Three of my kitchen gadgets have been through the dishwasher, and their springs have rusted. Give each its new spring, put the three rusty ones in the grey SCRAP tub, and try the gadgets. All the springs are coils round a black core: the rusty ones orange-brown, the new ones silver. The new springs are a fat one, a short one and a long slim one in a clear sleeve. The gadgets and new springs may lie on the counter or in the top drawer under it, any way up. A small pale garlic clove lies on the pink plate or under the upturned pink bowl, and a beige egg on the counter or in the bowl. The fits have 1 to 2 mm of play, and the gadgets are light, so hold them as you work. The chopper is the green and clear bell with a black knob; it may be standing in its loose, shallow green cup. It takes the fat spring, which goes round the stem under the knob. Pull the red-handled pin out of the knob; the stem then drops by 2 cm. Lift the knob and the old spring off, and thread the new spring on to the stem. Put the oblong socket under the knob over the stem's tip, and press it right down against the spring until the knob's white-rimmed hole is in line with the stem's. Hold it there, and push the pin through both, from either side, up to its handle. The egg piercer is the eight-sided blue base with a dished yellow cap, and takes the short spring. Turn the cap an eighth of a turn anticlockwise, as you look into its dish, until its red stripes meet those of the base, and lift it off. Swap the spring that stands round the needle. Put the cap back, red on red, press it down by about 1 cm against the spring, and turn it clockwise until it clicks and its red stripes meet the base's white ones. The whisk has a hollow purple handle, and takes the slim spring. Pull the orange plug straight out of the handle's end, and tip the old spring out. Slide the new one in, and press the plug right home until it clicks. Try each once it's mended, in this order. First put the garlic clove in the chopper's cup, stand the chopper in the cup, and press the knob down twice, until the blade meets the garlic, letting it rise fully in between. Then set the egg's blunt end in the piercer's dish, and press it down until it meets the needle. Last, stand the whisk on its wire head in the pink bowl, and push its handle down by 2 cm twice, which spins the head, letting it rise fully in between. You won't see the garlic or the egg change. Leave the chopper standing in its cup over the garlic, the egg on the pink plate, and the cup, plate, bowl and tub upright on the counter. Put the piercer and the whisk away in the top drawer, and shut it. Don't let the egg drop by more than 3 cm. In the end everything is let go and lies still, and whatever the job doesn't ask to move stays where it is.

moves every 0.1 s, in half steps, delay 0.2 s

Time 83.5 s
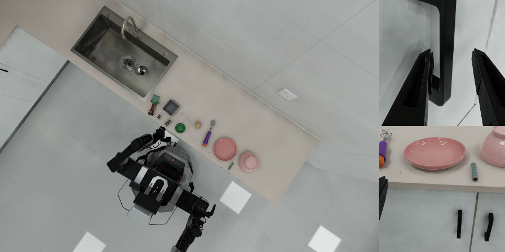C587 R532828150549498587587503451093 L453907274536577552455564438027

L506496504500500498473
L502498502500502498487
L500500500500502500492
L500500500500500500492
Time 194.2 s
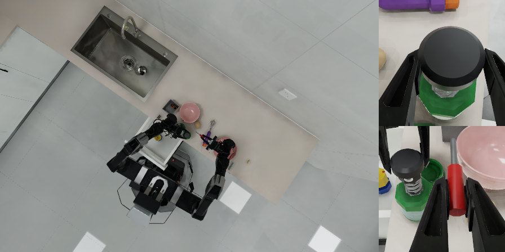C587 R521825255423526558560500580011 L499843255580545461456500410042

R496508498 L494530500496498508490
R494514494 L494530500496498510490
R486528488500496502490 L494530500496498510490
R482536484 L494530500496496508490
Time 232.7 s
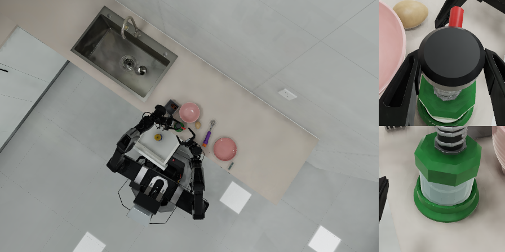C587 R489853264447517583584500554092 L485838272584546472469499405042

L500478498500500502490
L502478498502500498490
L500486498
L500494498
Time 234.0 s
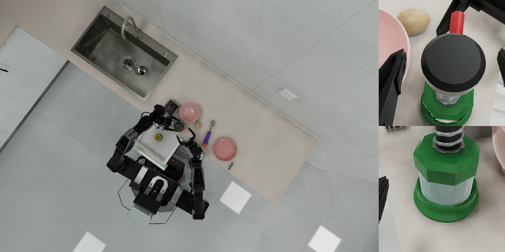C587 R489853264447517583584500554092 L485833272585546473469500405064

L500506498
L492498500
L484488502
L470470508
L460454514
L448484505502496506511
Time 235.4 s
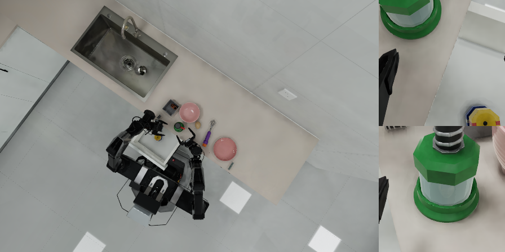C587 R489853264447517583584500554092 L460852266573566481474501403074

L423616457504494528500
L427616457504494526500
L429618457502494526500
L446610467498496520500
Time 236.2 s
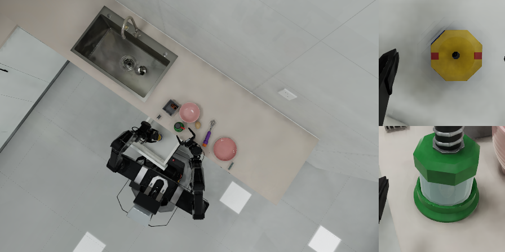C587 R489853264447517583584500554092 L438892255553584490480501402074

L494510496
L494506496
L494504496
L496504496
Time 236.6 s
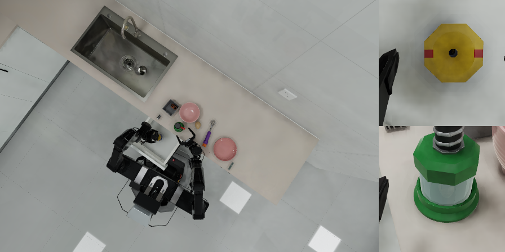C587 R489853264447517583584500554092 L438896254553584490481501402074

L496504496
L494504498
L494504498
L496504498
L496504496
L494504496
L494504496
L496504498
L496516496
L498528494
L498552490
L498562488
L494548486
L494536490
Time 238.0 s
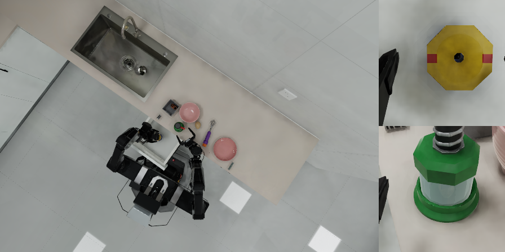C587 R489853264447517583584500554092 L439902255554584491481502402074

L498532494
L498526494
L496518492
L498506494
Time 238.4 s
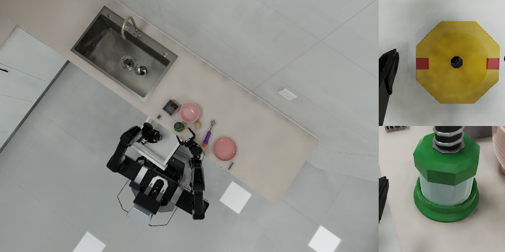C587 R489853264447517583584500554092 L438909254553584490481501402074

L498500496
L498500496500500502460
L496502496500500502460
L496502496500500502460
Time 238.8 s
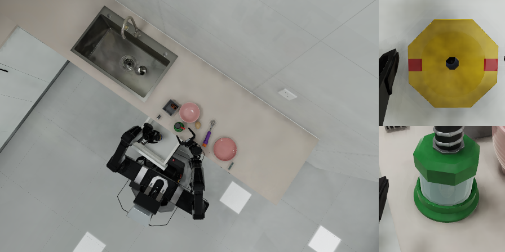C587 R489853264447517583584500554092 L438910253553584490481500402067

L498502496498500502460
L498502498500500502460
L496502496500500502460
L496478496
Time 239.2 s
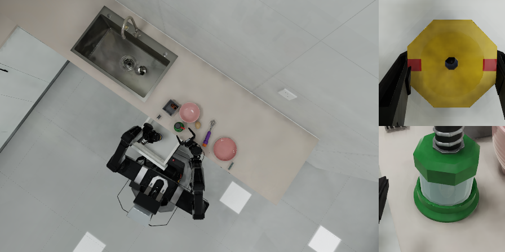C587 R489853264447517583584500554092 L438910253553584490481500402052

L498454496
L502462498
L502484498
L496502494
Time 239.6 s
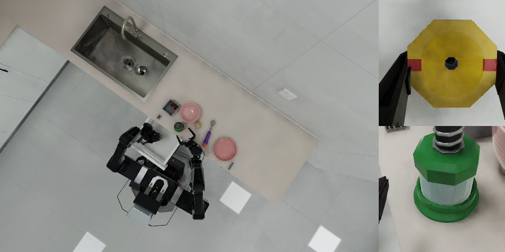C587 R489853264447517583584500554092 L438905254552585491481501402052

L496504494
L496504494
L496502494
L496502494
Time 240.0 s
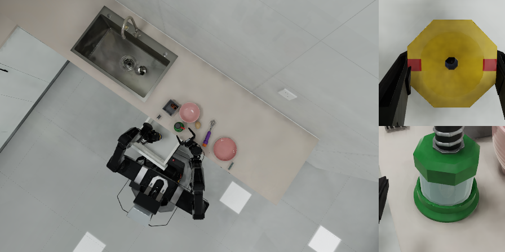C587 R489853264447517583584500554092 L438904254552585491481501402052

L496502494
L496502494
L496502496
L496502496
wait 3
R508504504498498490494 L506480494500504500490
R514510506498496482494 L514460490502506500490
R534512508500492470490 L534418484510514496490
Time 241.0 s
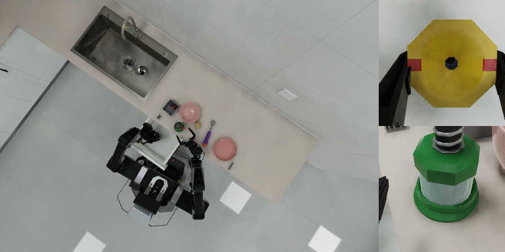C587 R489854264447518583584499554091 L438903253552585490481500402052

R546514511501486458493 L548386481514520494490
R560510507501482454500 L554368479516522492490
R562504501501478454500 L556366481518520492490
R564496489501474456500 L554368479516520492490
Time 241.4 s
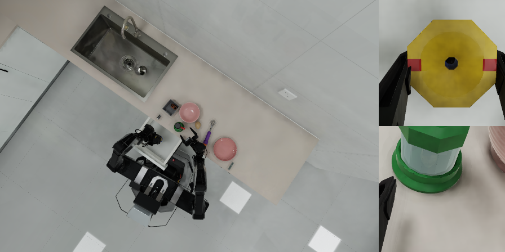C587 R495859264446533577575478562081 L443888249551585488472504404052

R564490481501472458500 L556368477514522492490
R564476469502468462500 L572388489520524488490
R563468459504464466500 L590408499524528486490
R561454447506462472500 L612440509528530484490
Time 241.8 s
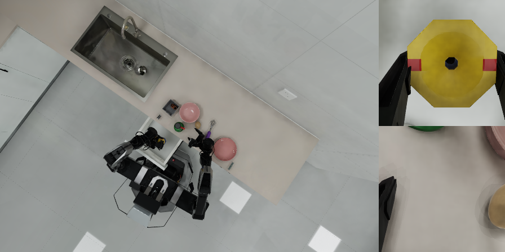C587 R507860260444551565549457576081 L453864245552585489459514410052

R559448441506460474500 L630466516530532480490
R549444445508466482500 L638480512532532480490
R539448450508474488500 L640480506534532478490
R522464466506484494500 L640478492534532476490
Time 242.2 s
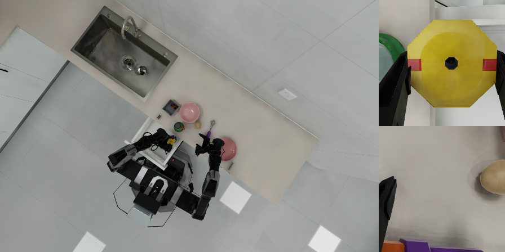C587 R517854249439561550514446583081 L474853247559580494444536426052

R512474480502492498500 L640476484534532476490
R506486492 L622480476528528478490
R504494500 L604484473524524480490
L570486481518516486490
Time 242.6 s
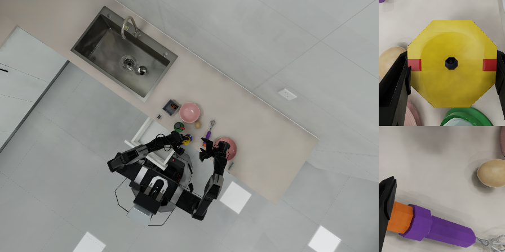C587 R521847242436563545503444582081 L500850245569572498437559450052

L546488487512508490490
L522490494506504494490
L510492498
L504494500
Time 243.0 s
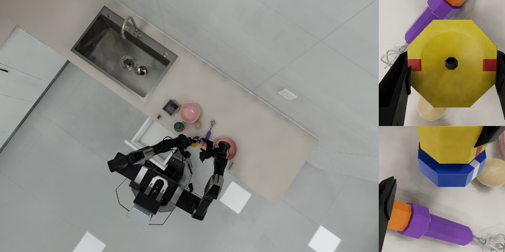C587 R521847242436562545502443582081 L512849242574567498437569463052

L504494500
L504492500
L504492500
L504494500
L504492500
L504494500
L504494500
L504494500
L504494500
L504494500
R494506502 L504492500
R490512506500498502500 L504494500
R478524512 L504494500
R472530518500498504500 L502494500
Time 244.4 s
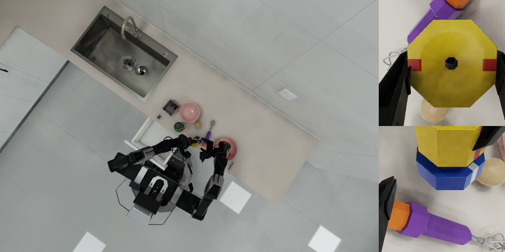C587 R522847243436562545502443582081 L513849242574567498437569464052

R472526512 L504494500
R478524510 L504494500
R482520510 L504494500
R480518510498498502500 L504494500
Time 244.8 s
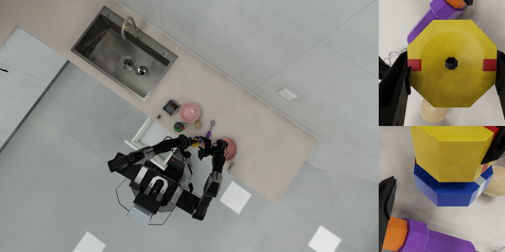C587 R518851245435561545503442582081 L513849242574567498437569464052

R482516508 L504494500
R486512506 L502494500
R486508506 L502496500
R486508508
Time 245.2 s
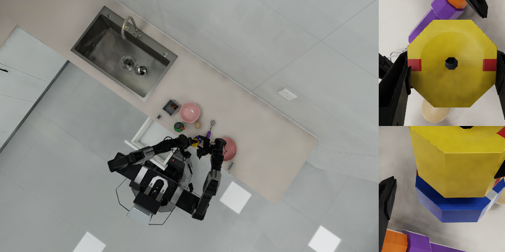C587 R516854247434560544503443582081 L513848242575566498438569464052

R486512506
R488510504
R490506502
R492504502500498500460
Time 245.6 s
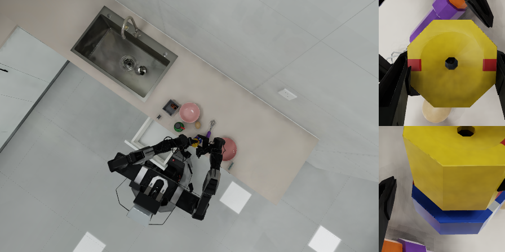C587 R515855248434560545503443582081 L513848242575566498438570464052

R492504500500498500460
R494504500498500498460
R494502500498500498460
R494502500500498500460
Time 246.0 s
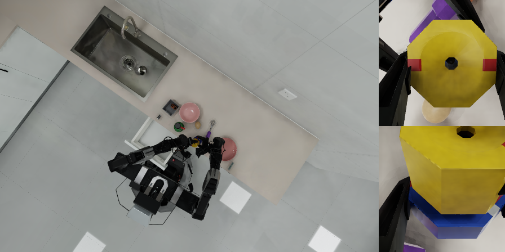C587 R515856249434560545503442582058 L513848242575566498438570464052

R492502500500498500460
R494502500
R494502500
R494502498
R494504498
R494502500
R494502500
R494504498
R494504498
R494502500
R494502500
R494504498
R494504498
R494504498
R494504498 L500498500496494496490
R494504498 L502500500492490494490
R494504498 L502500500488482488490
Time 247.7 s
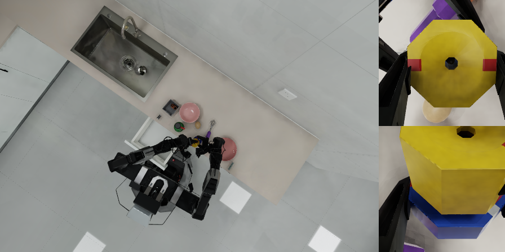C587 R515856249434560545503442582058 L513848242575566499438570464052

R494504498 L502500500482476484490
R492504498 L500500500482474482490
R492502498 L500500500482474482490
R492502498 L500500500480472482490
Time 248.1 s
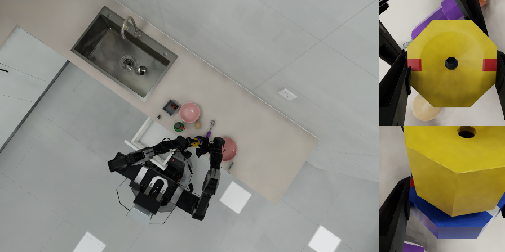C587 R515856249434560545503442582058 L514848242581559503451570448052

R492502498 L500500500480472480490
R492502498 L500500500482474480490
R492502498 L500500500482474482490
R492502498 L500500500482472482490
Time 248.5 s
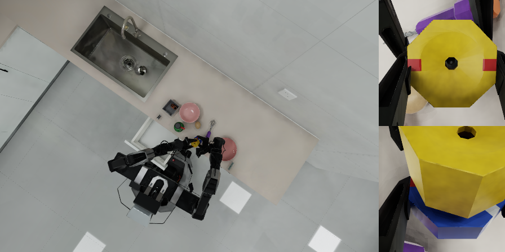C587 R515856249434560545503442582058 L514848242587549512473566430052

R492502498 L500500500482472482490
R492502498 L502500500486480486490
R492502498 L502502500490488490490
R492500498 L500498498496494494490
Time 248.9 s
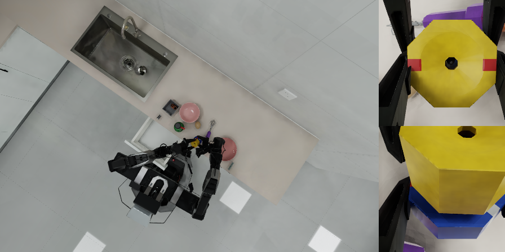C587 R515856249434560545503442582058 L514847243588540523495558419052

R492500500 L498494496
R494498500 L492484490502502500490
R494498500 L486474486
R496498500 L478464480502502500490
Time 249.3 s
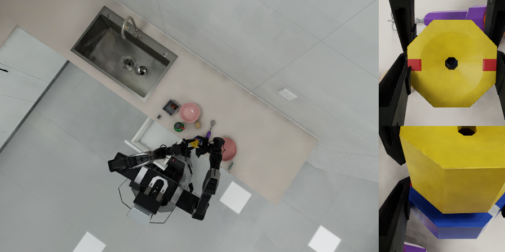C587 R515856249434560545503443582058 L513847242589539526500556417052

L474456474
L476466476502502502490
R508496504 L478492484500502506490
R508496504 L486512494498500508490
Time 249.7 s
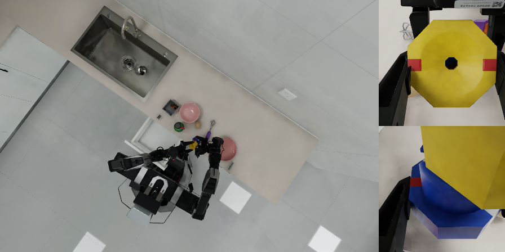C587 R513857248433560543502444583058 L510837238590535525500558418052

R508496504 L492520498498500508490
R508496502 L496520498498500506490
R508496502 L496520500498500506490
R508494504 L496520500500500506490
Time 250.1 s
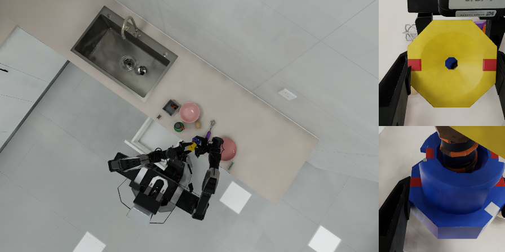C587 R513857248433560543502444583058 L508835237590536525499558418052

R508494504 L496520500500500506490
R508494504 L496520500498498506490
R508494504 L496520500498498506490
R508494504 L496520500498500506490
R508494504 L496520500498500506490
R506494504 L494520502500498506490
R504496502 L494520502500498506490
R504496502 L496520500498500506490
R504498502 L496518500498500506490
R504498500 L496518502498500506490
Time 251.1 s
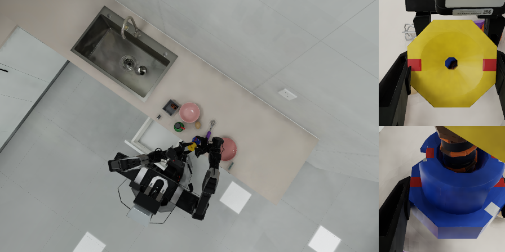C587 R513857248433560543502444583058 L508836237590536524499558418052

R504498500 L496518502498500506490
R504498500 L496520502500498506490
R504498500 L496520502500498506490
R504498502 L496520502498500506490
R504498502 L496520500498500506490
R504500500 L496520502498500506490
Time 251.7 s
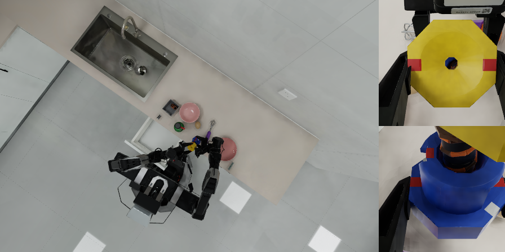C587 R513857248433560543502443582058 L508836237590536524499558418052

R504500500 L496520502498498506490
L480516514498494512490
R504498500 L466514528498490518490
R504498500 L433502551496484526490
R504498500 L407496569496476534490
R504500500 L389486569496474534490
L383484559494476534490
